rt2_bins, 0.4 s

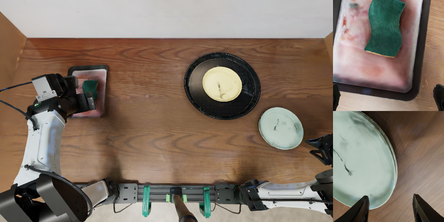R 172 -514 90, 31 18 -93, -81 -46 -36, 42. L 334 374 138, 48 9 -87, 20 -98 1, 91. Camera 63 35 789, 34 1 -94, 1 -100 0

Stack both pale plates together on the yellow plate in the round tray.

0 128 128 128 128 128 128 133 128 128 128 128 128 128 0
